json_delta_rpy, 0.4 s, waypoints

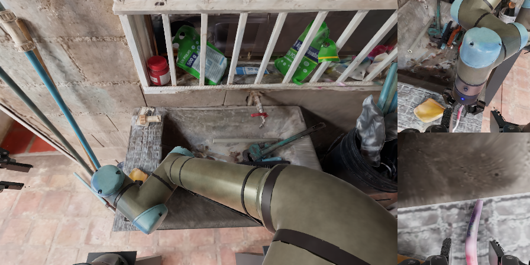R 231 225 14, 0 0 -100, -99 13 0, 40. L 230 401 362, 4 -71 -71, -97 -20 15, 41. Camera 83 14 773, 52 -3 -85, -3 -100 1

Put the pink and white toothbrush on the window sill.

{"right": {"position": {"x": -0.1, "y": 0.0, "z": -0.2}, "grip": 0.00}, "left": {"position": {"x": -0.1, "y": 0.1, "z": -0.1}, "rotation": {"roll": 0.1, "pitch": -0.1, "yaw": 0.0}}}
